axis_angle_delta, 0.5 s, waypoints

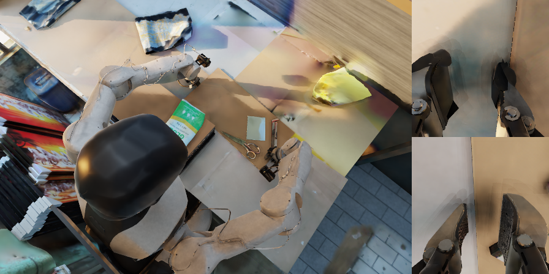R 507 -251 15, -7 18 -98, 3 98 18, 27. L 553 311 13, 22 10 -97, -2 -99 -11, 31. Camera 125 -174 1198, 20 19 -96, 68 -73 0

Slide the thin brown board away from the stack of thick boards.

right position: 0.2 0.9 -0.1; rotation: 0.84 -0.06 -0.54 0.3; gripper: 2.6
left position: -0.1 -1.0 0.0; rotation: -0.39 0.50 -0.77 0.5; gripper: 3.0
